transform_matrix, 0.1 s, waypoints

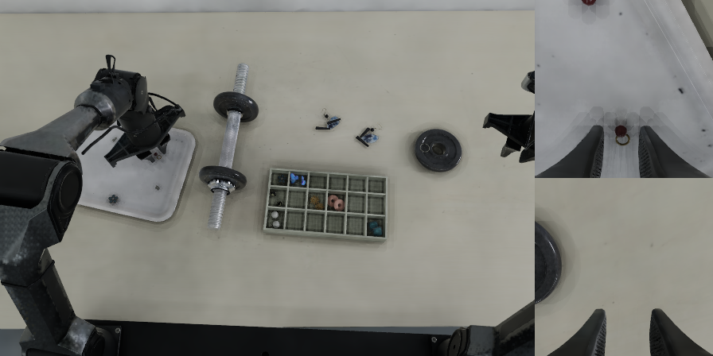R 347 -423 107, 3 -1 -100, -33 -94 0, 26. L 371 244 26, -2 1 -100, 68 -74 -2, 21. Camera 0 2 855, 36 2 -93, 3 -100 -1
right matrix: 0.943 -0.331 0.026 0.347 -0.331 -0.944 -0.011 -0.423 0.028 0.001 -1.000 0.107; gripper: 0.026
left matrix: 0.737 0.675 -0.022 0.371 0.675 -0.738 0.007 0.244 -0.011 -0.020 -1.000 0.026; gripper: 0.021

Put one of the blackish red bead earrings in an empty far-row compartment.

right matrix: 0.943 -0.331 0.025 0.348 -0.330 -0.944 -0.012 -0.422 0.027 0.003 -1.000 0.106; gripper: 0.025
left matrix: 0.746 0.666 -0.018 0.371 0.666 -0.746 0.005 0.244 -0.010 -0.015 -1.000 0.014; gripper: 0.020
